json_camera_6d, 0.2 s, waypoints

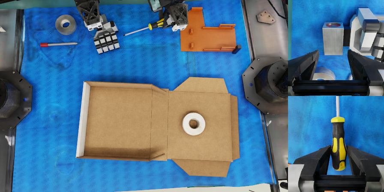R 71 -267 810, -33 29 90, -32 -93 19, 25. L -179 -273 794, 0 20 98, 32 93 -19, 46. Camera 771, 0 -21 -98
{"right": {"position": [0.071, -0.267, 0.810], "rotation": [-0.888, 0.224, -0.402, -0.319, -0.930, 0.185], "gripper": 0.025}, "left": {"position": [-0.179, -0.273, 0.794], "rotation": [0.948, -0.312, 0.060, 0.318, 0.929, -0.189], "gripper": 0.046}}

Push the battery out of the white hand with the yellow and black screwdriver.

{"right": {"position": [0.071, -0.267, 0.810], "rotation": [-0.888, 0.224, -0.402, -0.319, -0.929, 0.186], "gripper": 0.000}, "left": {"position": [-0.183, -0.268, 0.807], "rotation": [0.948, -0.306, 0.082, 0.317, 0.928, -0.195], "gripper": 0.047}}
